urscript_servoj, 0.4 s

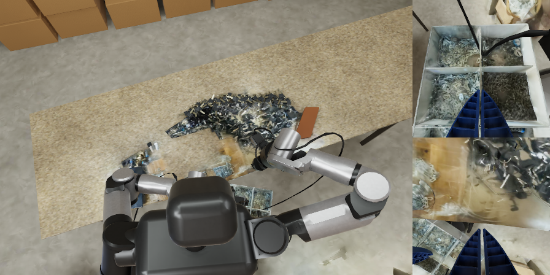R joints 75 -117 -78 -137 88 -61 122, 282 -279 68, 17 7 -98, 39 -92 0, 4. L joints -57 24 -77 -118 -128 -54 -85, 131 -179 -33, -18 -66 -73, -96 27 0, 2. Camera -19 -43 1171, 37 -2 -93, -9 -100 -2
servoj([1.3138, -2.0366, -1.3530, -2.3858, 1.5306, -1.0693, 2.1317]) # right
rq_move(246) # right
servoj([-0.9887, 0.4250, -1.3420, -2.0616, -2.2393, -0.9407, -1.4903]) # left
rq_move(249) # left

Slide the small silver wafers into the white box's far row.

servoj([1.3081, -1.9367, -1.3563, -2.3648, 1.5038, -1.0591, 2.0160]) # right
rq_move(248) # right
servoj([-1.0372, 0.3773, -1.3709, -2.0237, -2.1561, -0.9255, -1.3987]) # left
rq_move(255) # left
